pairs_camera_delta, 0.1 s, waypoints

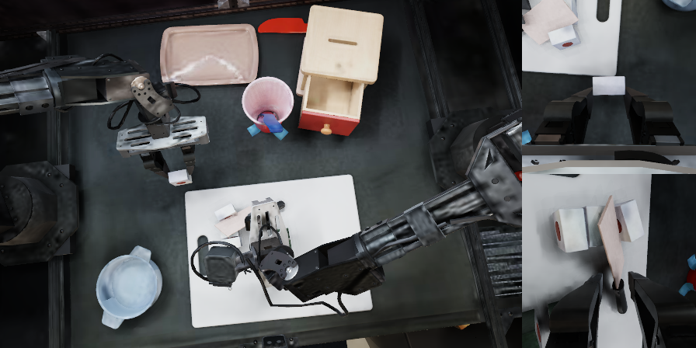R -13 95 652, -30 -22 93, -13 -96 -26, 26. L -158 -5 642, 9 57 81, -98 17 -1, 35. Camera 714, -1 -19 -98

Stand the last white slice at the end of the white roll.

R: position x=-3 y=-2 z=+9 rotation rx=+0.0 ry=-0.5 rz=-0.5 grip=-1 | L: position x=+0 y=+0 z=+0 rotation rx=+0.7 ry=+0.0 rz=+0.2 grip=-35
